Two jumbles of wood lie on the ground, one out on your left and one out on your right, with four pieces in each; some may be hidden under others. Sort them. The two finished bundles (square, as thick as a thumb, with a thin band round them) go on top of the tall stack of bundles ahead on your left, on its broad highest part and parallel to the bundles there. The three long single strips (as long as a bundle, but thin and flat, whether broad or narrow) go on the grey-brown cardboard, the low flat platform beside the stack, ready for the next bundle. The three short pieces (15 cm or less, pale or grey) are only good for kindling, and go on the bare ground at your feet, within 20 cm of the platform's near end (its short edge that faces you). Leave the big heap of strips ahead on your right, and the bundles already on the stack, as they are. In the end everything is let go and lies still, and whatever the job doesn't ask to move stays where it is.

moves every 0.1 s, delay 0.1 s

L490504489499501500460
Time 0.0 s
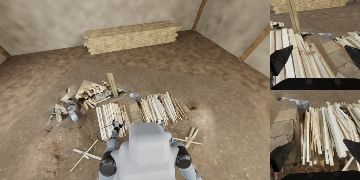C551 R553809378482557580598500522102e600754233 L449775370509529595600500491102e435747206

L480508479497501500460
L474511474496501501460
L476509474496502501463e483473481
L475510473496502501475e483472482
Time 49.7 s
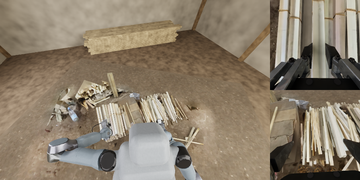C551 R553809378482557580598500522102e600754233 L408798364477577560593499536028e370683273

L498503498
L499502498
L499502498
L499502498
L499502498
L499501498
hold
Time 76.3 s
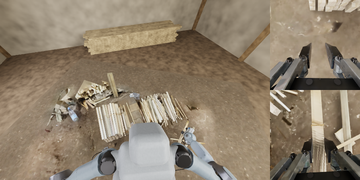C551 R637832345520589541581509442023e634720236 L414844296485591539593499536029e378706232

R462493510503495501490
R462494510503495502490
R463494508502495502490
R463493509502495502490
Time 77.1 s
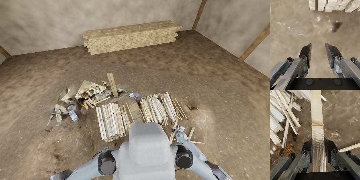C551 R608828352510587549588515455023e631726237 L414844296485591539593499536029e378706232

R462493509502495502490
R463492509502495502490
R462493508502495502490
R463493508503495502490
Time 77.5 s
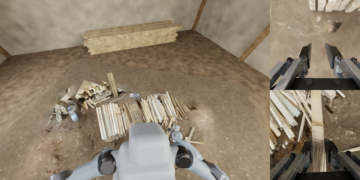C551 R594825355505586551590518461023e629731239 L414844296485591539593499536029e378706232

R462493508502495502490
R463493508502495502490
R462491509502494503490
R462492507502494503490
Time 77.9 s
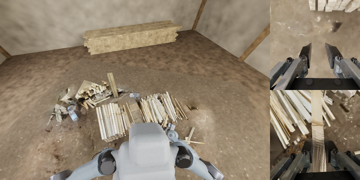C551 R580823358499584554592522468023e626736242 L414844296485591539593499536029e378706232

R464491508502495502490e488516506
R463492506502495502490e488517507
R462491507502495502490
R463492507502495502490
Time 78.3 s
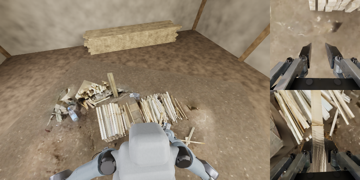C551 R565820361493583556594525475023e622742245 L414844296485591539593499536029e378706232

R462491508502495503490
R463491506502495503490
R464490506502495502490
R463490506502494502490e493510518
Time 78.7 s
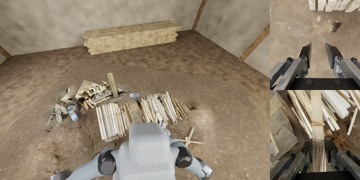C551 R551817364486581557594529482023e618748249 L414844296485591539593499536029e378706232

R462490507502494503490e494510520
R464490506502495503490
R464490505501495502490
R464490505501495502490
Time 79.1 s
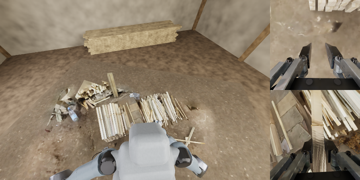C551 R536813366479579558594532490023e614752255 L414844296485591539593499536029e378706232

R464490507502495502490e491509522
R465491505502495502490e493507524
R464490505501495502490
R464490505501495503490
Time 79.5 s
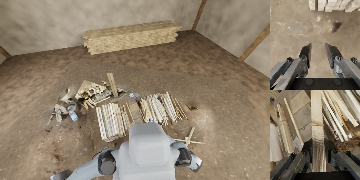C551 R520809368472577558593536497023e609757264 L414844296485591539593499536029e378706232

R464489505501495503490
R465489504501495502490e489506524
R465488504501495502490e490505527
R465488505502495502490
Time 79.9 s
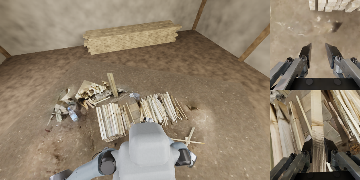C551 R506804370466575557592539504023e603761271 L414844296485591539593499536029e378706232

R464489504502495503490
R465490504501495502490
R465489504501495502490e486503527
R464488504501495502490e488501530
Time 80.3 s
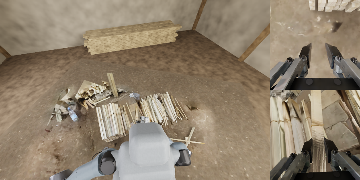C551 R492800371459573555590543511023e596764279 L414844296485591539593499536029e378706232

R466489504501495502490
R465489503501495502490
R464490503501496502490
R464490503501496502490e484498528
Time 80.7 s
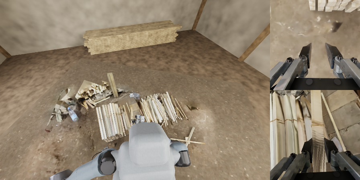C551 R480796372454571554588545516023e591764287 L414844296485591539593499536029e378706232

R465491503500495502490e487495532
R466490505501495502490
R465490504501496502490
R464492503501496502490e481495526
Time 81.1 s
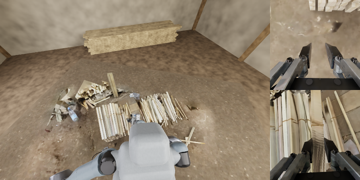C551 R465792374448569551585548522023e584764297 L414844296485591539593499536029e378706232

R464492503501496502490e482492530
R465492504501496501490
R464493503500496501490
R463494503500496502490e478491524
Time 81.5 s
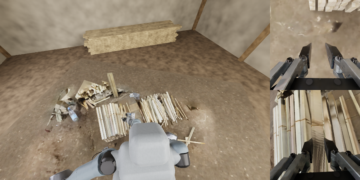C551 R449788375443567548582551527023e574762307 L414844296485591539593499536029e378706232

R464495503500496502490e481488527
R465496504501496501490
R463497504501496502490
R464499504500496502490
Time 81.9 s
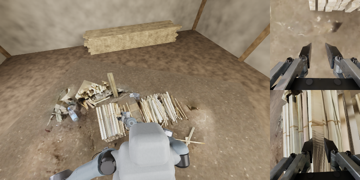C551 R436786376439565545579553531023e567759314 L414844296485591539593499536029e378706232

R469503504500496501490e483487520
R474505503500496501490e488485521
R480506504501497501490
R489504503
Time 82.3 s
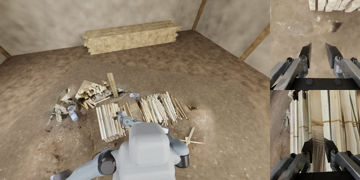C551 R423787377434563541575556535023e560755321 L414844296485591539593499536029e378706232

R496508502e501493510
R498510502501499500490e504492512
R500511502
R500510502
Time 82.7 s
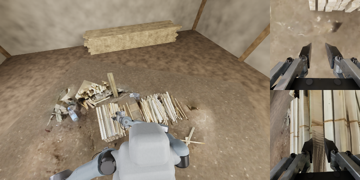C551 R421791377433562541574556537023e559753323 L414844296485591539593499536029e378706232

R499508502
R499508501e503494508
R499508500500499500490e503492510
R500507502
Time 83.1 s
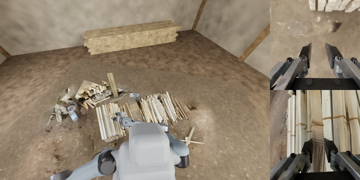C551 R421793377433562540574556537023e560752324 L414844296485591539593499536029e378706232

R501505502500500500527
R500502501500500500527
R500500501500500500523
R501501501500500500507
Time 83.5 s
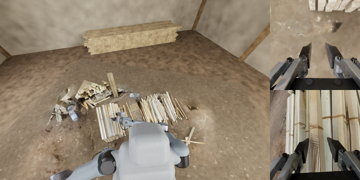C551 R421795377433562540574556537047e560751325 L414844296485591539593499536029e378706232

hold
hold
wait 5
R509486504
R518472509500502499500
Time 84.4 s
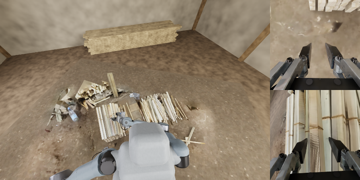C551 R422794377433563540574556537048e562751326 L414844296485591539593499536029e378706232

R527472509501506499500
R530481502501507499500
R533492497500508498500e522500498
R532496495500508498488e522501497
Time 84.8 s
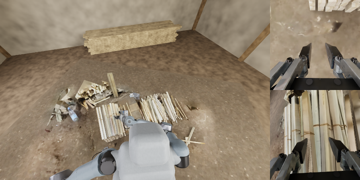C551 R434787380438564546579554530048e568751326 L414844296485591539593499536029e378706232

R532500492500506498488
R533503492500506498491
R534505492499507498500
R534506491499507498500
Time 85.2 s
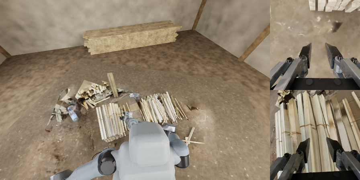C551 R448788378446566552583551522037e577751323 L414844296485591539593499536029e378706232

R533507491500506498500
R533508491500506499500
R534509491499507498500
R533509491498507498500
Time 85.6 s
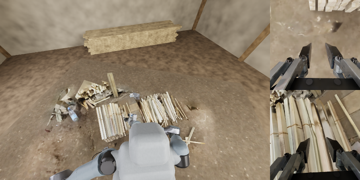C551 R462791376454568557587548513037e586753318 L414844296485591539593499536029e378706232

R532508491499507498500
R534509492499508498500
R533510491499507498500e517506479
R533510491499507498500e516506478
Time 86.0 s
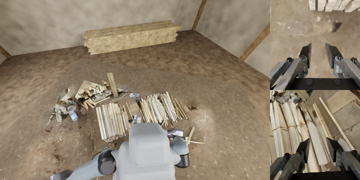C551 R478796373463570561589545502037e594754311 L414844296485591539593499536029e378706232

R534510492498508498500
R533509493498508498500
R533509493498508498500
R534510493498509498500
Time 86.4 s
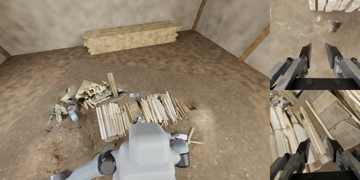C551 R490800370472572563590542492037e600754304 L414844296485591539593499536029e378706232

R533510493499509498500e513503479
R533510493499508498500e513503478
R534511492497509498500
R535510493498509498500
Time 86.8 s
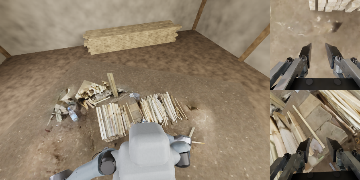C551 R504804367482574564590539480037e605755297 L414844296485591539593499536029e378706232

R533508493498509498500
R535510492498509498500
R533509494498509499500e511500478
R535510492497509498500e511500476
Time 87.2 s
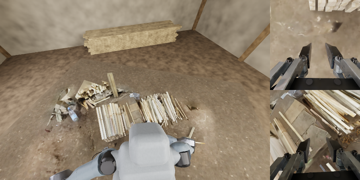C551 R520809365494577564587536466037e611753291 L414844296485591539593499536029e378706232

R535510492497509498500
R534509493498509498500
R534509493498509498500
R535509492498509499500e511496480
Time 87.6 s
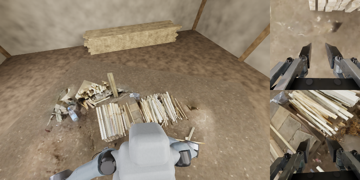C551 R534813361504579561583532454037e616751283 L414844296485591539593499536029e378706232

R535509492498509499500e510496478
R534509492497509499500
R535508492497509499500
R535507493498509498500
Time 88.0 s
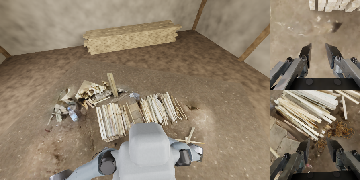C551 R548817358513581558577529443037e620749276 L414844296485591539593499536029e378706232

R534508492497509498500e508495483
R534509491497510499500e507495481
R536509491497510499500
R537509491497509499500
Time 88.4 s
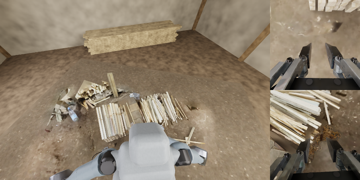C551 R560819355520582553570525433037e623746272 L414844296485591539593499536029e378706232

R536508492497509499500
R535508492497509499500e506494482
R535507493498509499500e504495480
R536509491497510499500
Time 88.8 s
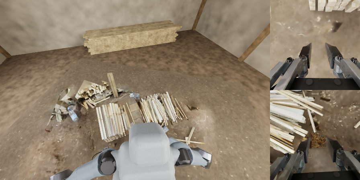C551 R574823351528584547562522424037e627742267 L414844296485591539593499536029e378706232

R536508491497510499500
R536507492497509499500
R536507492498509499500e505492483
R536507492498509499500e502494480
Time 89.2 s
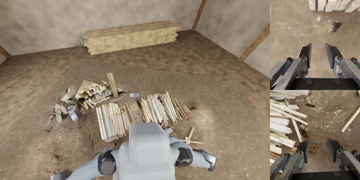C551 R590826347535585539550518415037e630738262 L414844296485591539593499536029e378706232

R536508489497509500500
R537507491497509500500
R537506492497509500500
R536506491498509500500e501494485
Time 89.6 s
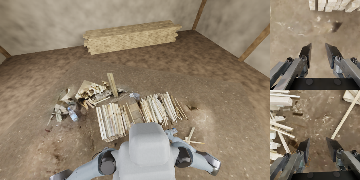C551 R603829343538587530539514409037e632735256 L414844296485591539593499536029e378706232

R538506491498509499500e499496483
R536508489497509500500
R536507491497508500500
R537506491497508500500
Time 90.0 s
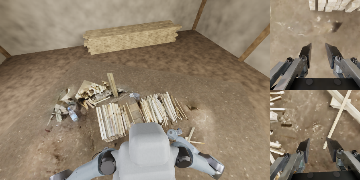C551 R617832339541588522528511405037e633732252 L414844296485591539593499536029e378706232

R537506491498508500500e500496489
R537506491498508500500e499498488
R536508489497508500500
R537507491498508500500
